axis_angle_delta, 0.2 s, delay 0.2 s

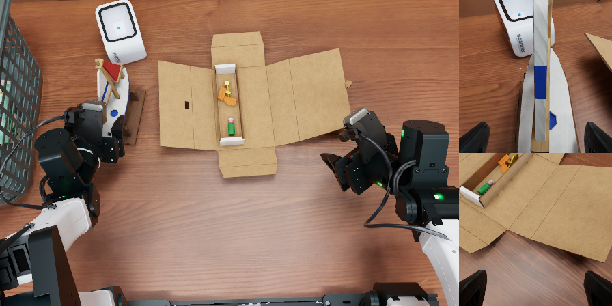R 292 -181 153, 60 43 -67, 58 -82 0, 69. L 387 281 97, 89 -12 -43, -15 -99 -4, 63. Camera 31 32 901, 32 -1 -95, -3 -100 0

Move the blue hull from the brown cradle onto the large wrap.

right position: 0.0 0.0 0.0; rotation: -0.05 -0.51 -0.86 0.1; gripper: 6.8
left position: 0.0 -0.6 -2.7; rotation: -0.58 0.82 0.04 3.4; gripper: 6.3
